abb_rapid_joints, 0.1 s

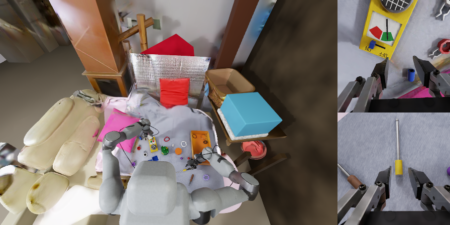R joints -15 25 -48 91 14 5 -62, 331 -224 61, -15 48 -86, 96 30 0, 31. L joints -22 -67 84 -57 -1 -8 63, 606 195 91, 8 7 -99, -73 69 -1, 40. Camera -60 -49 1330, 65 2 -76, 5 -100 2
T_ROB_R: MoveAbsJ [-15.1,24.6,-48.3,90.7,13.5,5.2,-61.6], vmax, fine, tool0;
T_ROB_R: g_MoveTo 30.5;
T_ROB_L: MoveAbsJ [-21.9,-66.6,83.9,-57.1,-0.8,-8.0,62.7], vmax, fine, tool0;
T_ROB_L: g_MoveTo 39.9;

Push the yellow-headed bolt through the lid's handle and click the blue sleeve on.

T_ROB_R: MoveAbsJ [-15.2,24.6,-48.2,90.8,13.5,5.0,-61.6], vmax, fine, tool0;
T_ROB_R: g_MoveTo 31.6;
T_ROB_L: MoveAbsJ [-21.1,-65.9,86.2,-53.6,3.0,-9.7,59.9], vmax, fine, tool0;
T_ROB_L: g_MoveTo 41.9;
